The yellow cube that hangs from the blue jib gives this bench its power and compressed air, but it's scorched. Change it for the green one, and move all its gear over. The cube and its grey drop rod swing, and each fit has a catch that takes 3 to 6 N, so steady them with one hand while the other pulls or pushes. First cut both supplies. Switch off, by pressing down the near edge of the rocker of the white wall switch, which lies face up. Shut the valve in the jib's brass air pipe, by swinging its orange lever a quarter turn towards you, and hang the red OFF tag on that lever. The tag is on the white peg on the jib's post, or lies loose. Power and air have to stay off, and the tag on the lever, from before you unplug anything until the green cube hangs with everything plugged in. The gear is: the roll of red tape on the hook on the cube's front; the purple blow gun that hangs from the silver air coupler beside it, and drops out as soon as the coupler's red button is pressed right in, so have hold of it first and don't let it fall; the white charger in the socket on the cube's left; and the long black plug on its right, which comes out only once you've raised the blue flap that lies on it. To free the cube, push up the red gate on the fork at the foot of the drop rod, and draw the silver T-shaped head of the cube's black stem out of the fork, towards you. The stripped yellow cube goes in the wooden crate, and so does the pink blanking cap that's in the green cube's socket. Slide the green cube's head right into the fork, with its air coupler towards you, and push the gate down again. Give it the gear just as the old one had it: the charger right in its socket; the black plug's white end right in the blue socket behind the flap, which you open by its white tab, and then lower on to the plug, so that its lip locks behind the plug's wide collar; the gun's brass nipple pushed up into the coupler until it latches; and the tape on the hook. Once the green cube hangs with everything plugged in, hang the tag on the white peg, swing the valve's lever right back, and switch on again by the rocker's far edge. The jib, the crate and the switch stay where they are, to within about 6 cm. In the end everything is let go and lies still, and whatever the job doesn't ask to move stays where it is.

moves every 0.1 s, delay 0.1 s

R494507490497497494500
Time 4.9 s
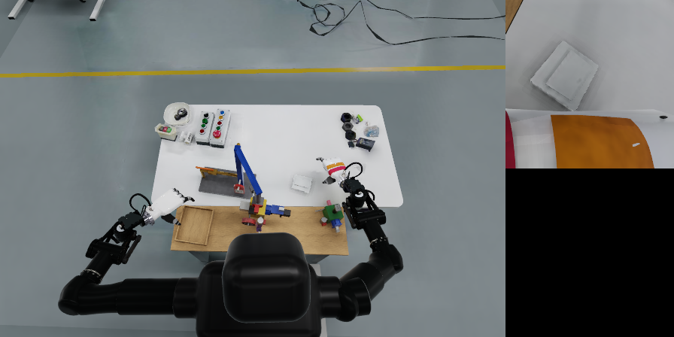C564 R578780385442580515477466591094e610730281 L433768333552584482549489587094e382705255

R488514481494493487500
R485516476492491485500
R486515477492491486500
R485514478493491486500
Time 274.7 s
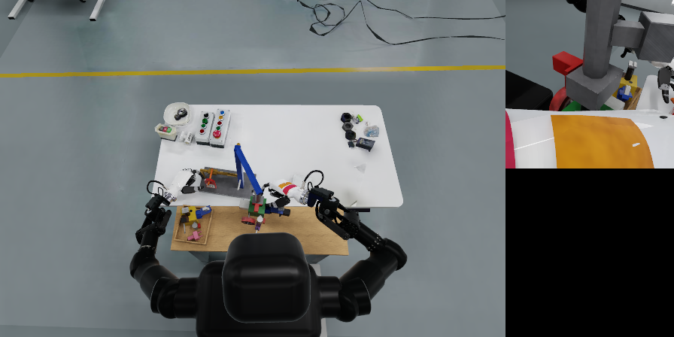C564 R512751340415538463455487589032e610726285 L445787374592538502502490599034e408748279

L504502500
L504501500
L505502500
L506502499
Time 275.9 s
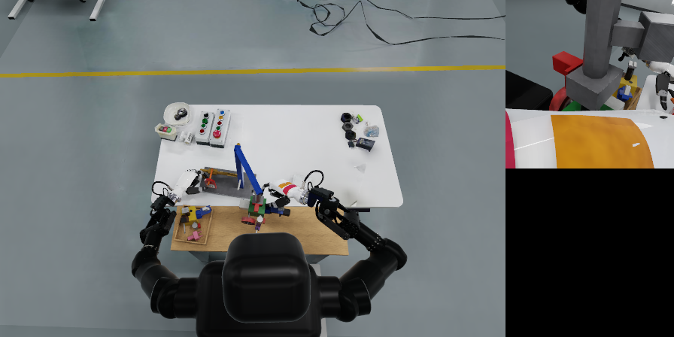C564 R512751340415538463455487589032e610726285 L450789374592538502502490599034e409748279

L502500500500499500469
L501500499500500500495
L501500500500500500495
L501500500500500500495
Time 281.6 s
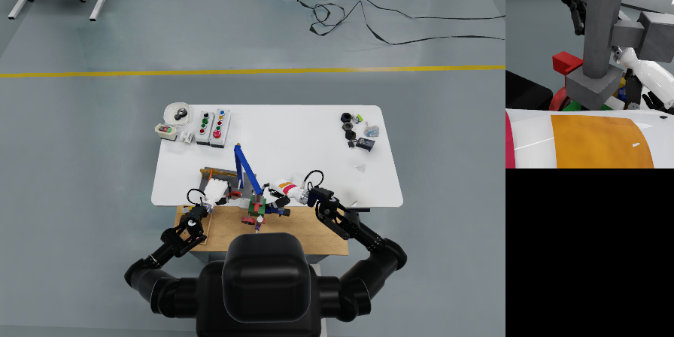C564 R512751340415538463455487589033e610726285 L478784358563577506506488599009e406749272

L502503501500500501495
L501502501e505505498
Le504504497
L501502499
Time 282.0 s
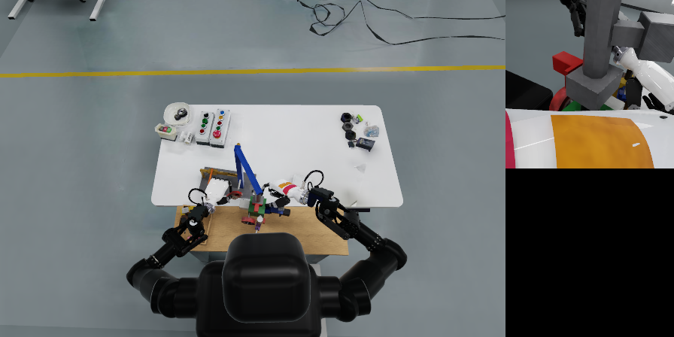C564 R512751340415538463455487589033e610726285 L478784358563578506506487599009e407750272

hold
hold
hold
hold
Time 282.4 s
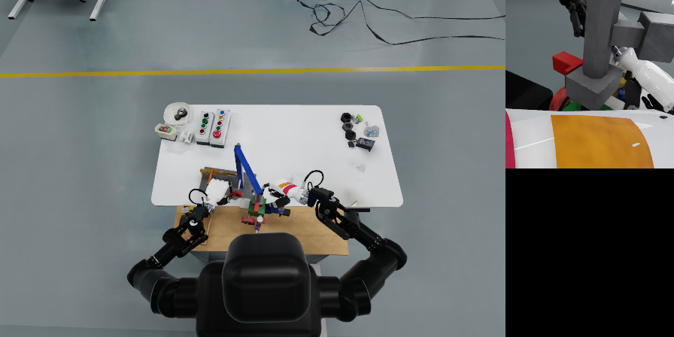C564 R512751340415538463455487589033e610726285 L478784358563578506506488599009e408751272

hold
L500499502
L500499504
L501499505501500500495
L501499504
L501499504
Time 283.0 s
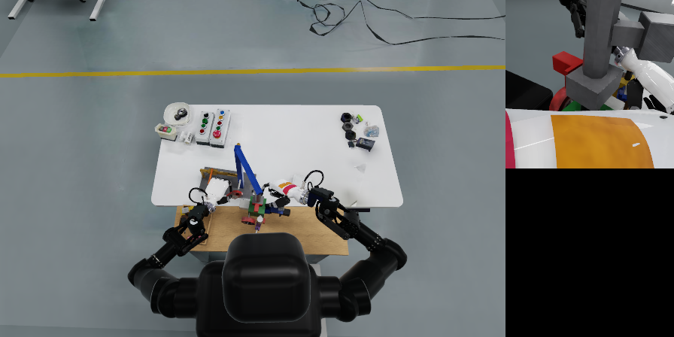C564 R512751340415538463455487589033e610726285 L478784360562578506506488599009e408751273

L501499505
L502499505502500500495
L502499504
L502499503
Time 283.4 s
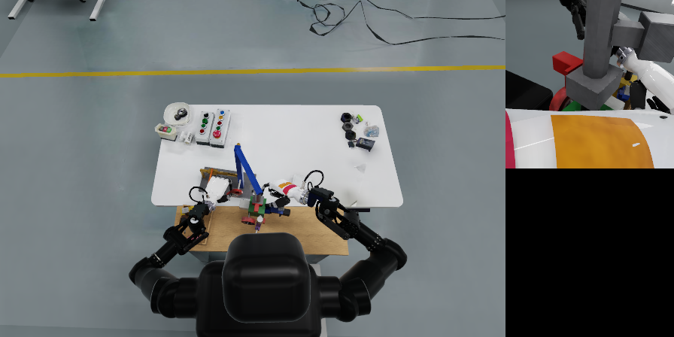C564 R512751340415538463455487589033e610726285 L478785361562578507506486599009e409751274

L501499504
L501499504
L502499504
L502499505
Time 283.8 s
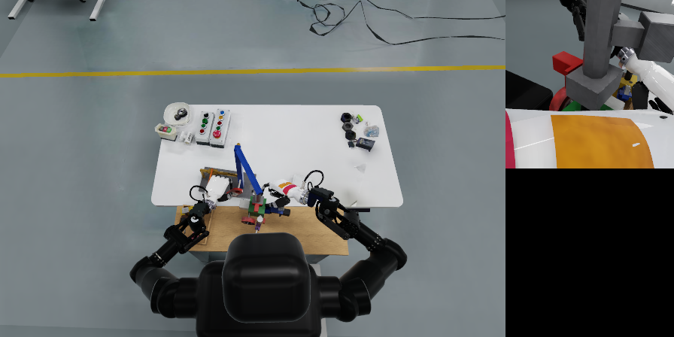C564 R512751340415538463455487589033e610726285 L478784363562578507506486599009e409751275

L502499505
L501499504
L501499503
L501499504
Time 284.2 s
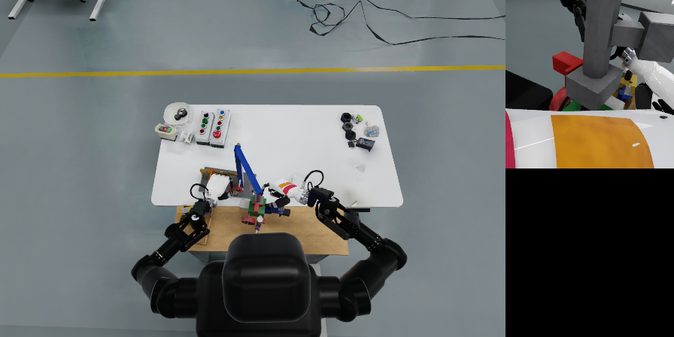C564 R512751340415538463455487589033e610726285 L479784364562578507506486599009e410751276

L502499504
L502499504
L501499504
L501500505
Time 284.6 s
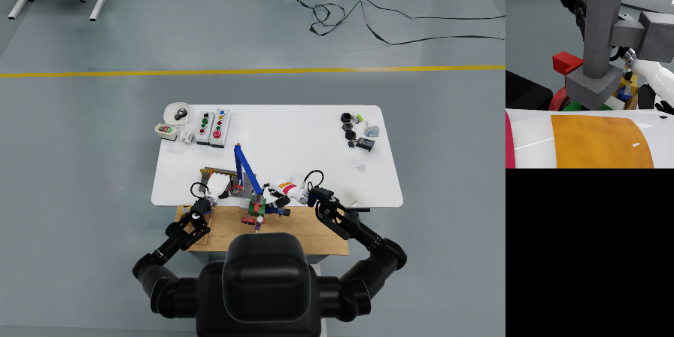C564 R512751340415538463455487589033e610726285 L479784366562578507506486599009e411751277

L501499505
L502499504
L501499504
L501501503
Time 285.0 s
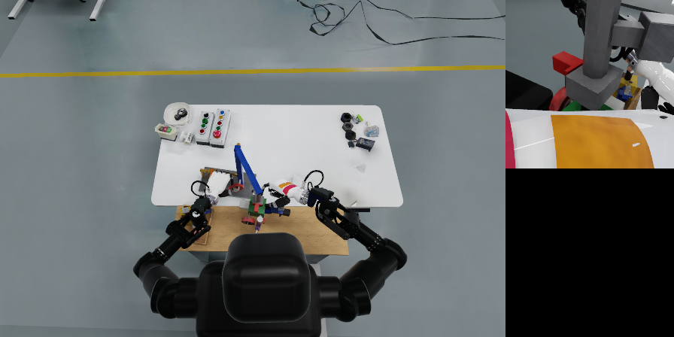C564 R512751340415538463455487589033e610726285 L479784368562578507506486599009e411751279

L501502502
L501503501
L501503501
hold
